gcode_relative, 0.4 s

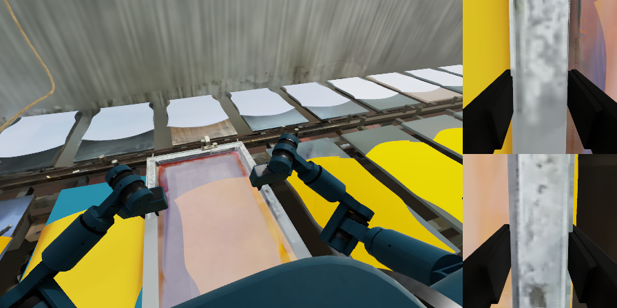R 519 -327 81, 31 -1 -95, -4 -100 0, 36. L 538 110 83, 31 -2 -95, -5 -100 0, 36. Base. Head -20 40. Camera 54 -19 698, 72 -26 -64, -34 -94 0

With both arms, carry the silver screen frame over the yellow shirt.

T1 G91 G1 X0.0 Y0.0 Z0.0 A0.0 B0.0 C0.0 S0.0
T2 G91 G1 X0.0 Y0.0 Z0.0 A0.0 B0.0 C0.0 S0.0
M100 (base) 1.2 -16.9 0.3
